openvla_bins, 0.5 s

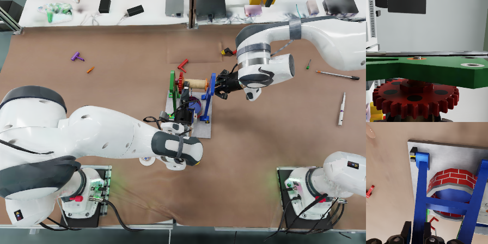R 137 -157 843, -56 4 83, -9 99 -12, 16. L 18 -157 784, 11 -98 16, -5 -17 -99, 36. Camera 930, -3 -33 -94

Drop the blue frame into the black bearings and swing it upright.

128 128 128 128 127 128 1 127 128 128 128 128 128 0
